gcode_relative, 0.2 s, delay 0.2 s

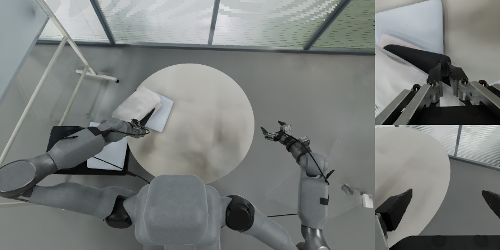R 415 -463 164, 76 30 -58, 37 -93 0, 100. L 408 240 89, 36 -11 -93, -88 28 -38, 10. Camera 64 -20 1186, 31 -1 -95, 2 -100 1

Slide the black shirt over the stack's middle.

T2 G91 G1 X3.4 Y4.0 Z17.5 A0.0 B0.2 C-4.7 S0.0
